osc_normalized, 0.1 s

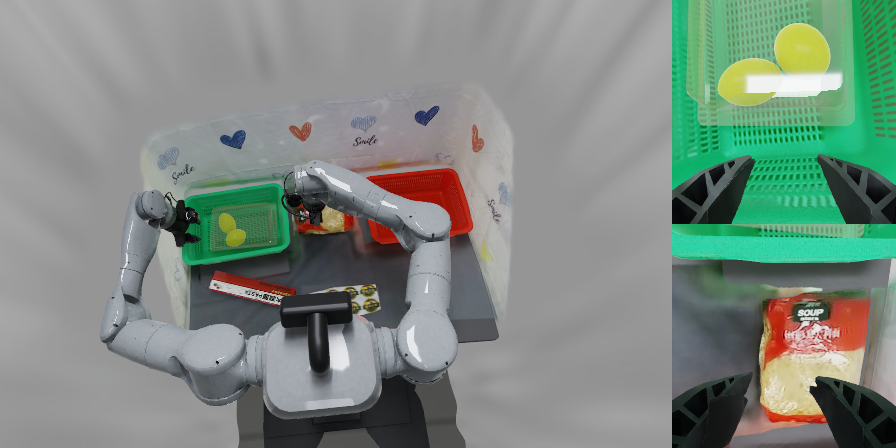R 486 9 135, 15 5 -99, 99 4 15, 50. L 468 407 95, 17 -23 -96, -99 -3 -16, 50. Camera -109 -36 1195, 46 -1 -89, -7 -100 -2

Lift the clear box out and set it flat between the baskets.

[-0.015, 0.171, -0.011, -0.009, -0.009, 0.013, -0.28, -0.001, 0.005, -0.004, 0.003, 0.002, 0.001, -0.26]
